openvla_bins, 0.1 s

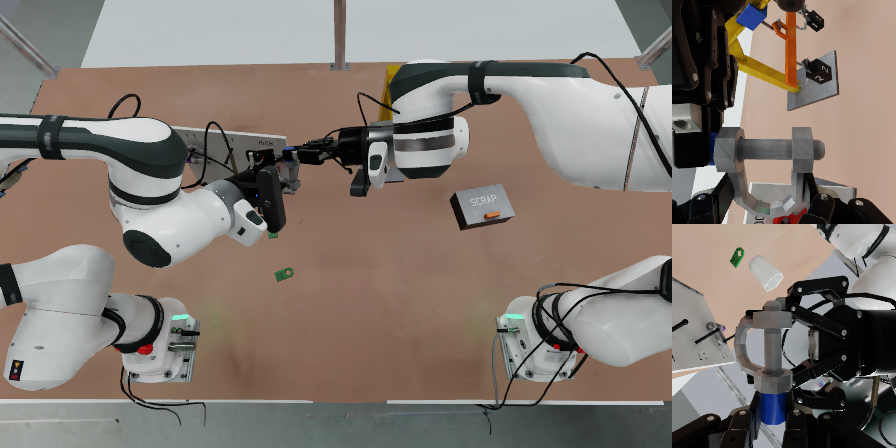R -99 -154 666, -97 3 24, -19 46 -87, 22. L -124 -123 712, 42 -44 79, 7 89 46, 60. Camera 935, -1 -36 -93

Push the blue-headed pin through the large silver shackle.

128 128 128 128 128 128 10 128 128 128 128 128 128 60
